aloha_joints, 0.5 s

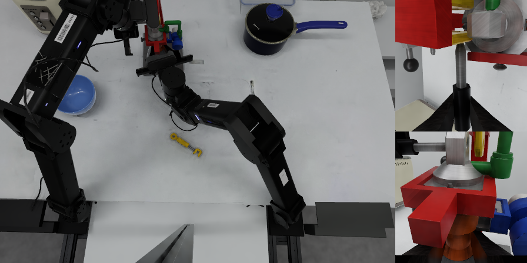R joints 46 129 80 53 28 -4, 483 85 109, 95 32 1, 32 -95 -1, 26. L joints -21 118 126 -65 -14 67, 488 151 195, 56 3 -83, -82 -8 -56, 14. Camera -10 -33 769, 31 -1 -95, 1 -100 1
[-0.360, 2.059, 2.197, -1.135, -0.241, 1.165, 0.16, 0.810, 2.249, 1.393, 0.920, 0.481, -0.063, 0.29]

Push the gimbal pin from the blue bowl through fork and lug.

[-0.360, 2.058, 2.196, -1.134, -0.241, 1.165, 0.00, 0.800, 2.252, 1.404, 0.906, 0.496, -0.065, 0.00]
